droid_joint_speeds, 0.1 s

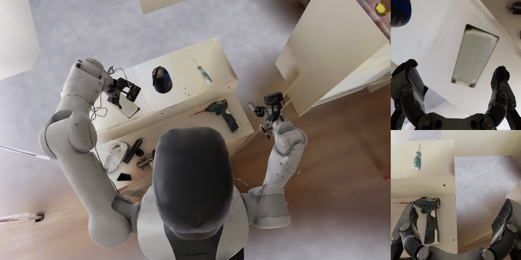R joints -87 -76 121 -128 -48 -25 61, 454 -344 270, 93 25 -27, 26 -97 -2, 120. L joints 133 75 -94 -67 57 -38 51, 528 275 246, 6 -27 -96, -85 49 -19, 105. Camera 43 -19 1200, 29 -2 -96, -8 -100 -1

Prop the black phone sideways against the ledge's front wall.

[0.00, 0.00, 0.00, 0.00, 0.00, 0.00, 0.00, 0.00, 0.26, 0.18, 0.11, 0.30, 0.48, 0.15, 0.23, 0.12]
